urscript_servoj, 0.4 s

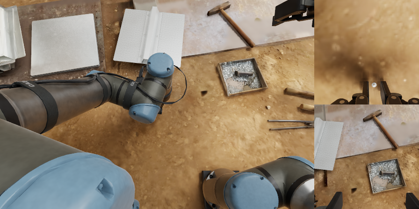R joints -74 -55 -110 -78 83 16, 379 -314 438, 48 0 -88, -2 -100 -1, 87. L joints -110 -101 -133 -36 89 -103, 334 -20 17, 0 0 -100, 99 -13 0, 19. Camera 57 0 758, 35 -1 -94, 0 -100 1
servoj([-1.2850, -0.9645, -1.9216, -1.3638, 1.4532, 0.2716]) # right
rq_move(1) # right
servoj([-1.9231, -1.7546, -2.3275, -0.6370, 1.5462, -1.7969]) # left
rq_move(199) # left

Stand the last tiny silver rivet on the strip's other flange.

servoj([-1.9234, -1.7587, -2.3301, -0.6325, 1.5455, -1.7968]) # left
rq_move(205) # left
